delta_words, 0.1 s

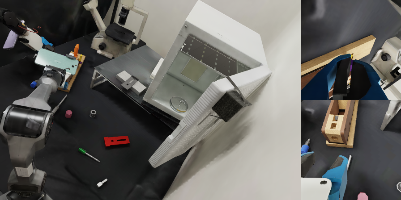R -174 746 732, -6 74 67, 100 3 5, 49. L -281 775 994, 45 73 51, -5 -55 83, 0. Camera 867, 26 66 71, 93 -37 0

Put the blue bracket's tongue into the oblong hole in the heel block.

R left 3 down 27 near 51 tipnear 8 ccw 2 tipright 1 open 1
